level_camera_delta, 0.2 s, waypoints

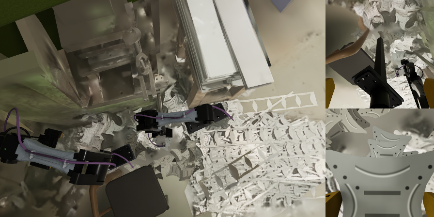R 0 1505 124, 8 97 -23, -100 8 -1, 83. L -437 879 20, 1 100 -1, 25 0 97, 93. Camera 1759, 0 98 21, 100 0 0

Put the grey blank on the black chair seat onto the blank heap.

R480503505499496510482 L500500500
